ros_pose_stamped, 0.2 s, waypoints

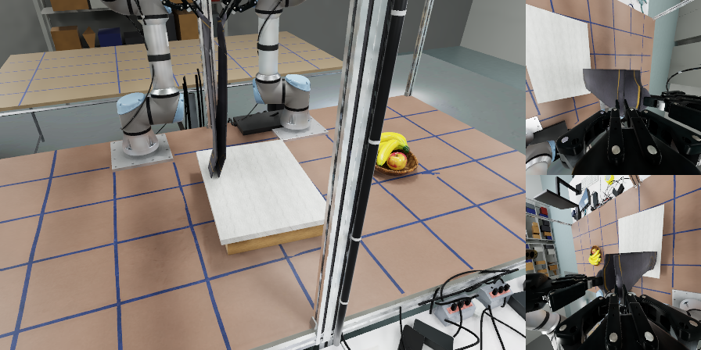R 366 -129 626, 3 57 -82, -5 -82 -57, 12. L 373 -54 613, -3 -57 -82, -4 -82 57, 12. Camera 1498 -334 815, -78 28 -55, 34 94 0
right_pose: {position: {x: 0.3662, y: -0.1294, z: 0.6256}, orientation: {x: -0.953, y: 0.029, z: -0.004, w: 0.301}}
right_gripper: {position: 0.0115}
left_pose: {position: {x: 0.3730, y: -0.0539, z: 0.6131}, orientation: {x: 0.954, y: -0.022, z: -0.011, w: 0.298}}
left_gripper: {position: 0.0117}

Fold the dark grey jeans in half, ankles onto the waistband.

right_pose: {position: {x: 0.3673, y: -0.1166, z: 0.6125}, orientation: {x: -0.953, y: 0.029, z: -0.005, w: 0.302}}
right_gripper: {position: 0.0000}
left_pose: {position: {x: 0.3723, y: -0.0407, z: 0.6023}, orientation: {x: 0.955, y: -0.019, z: -0.010, w: 0.296}}
left_gripper: {position: 0.0002}
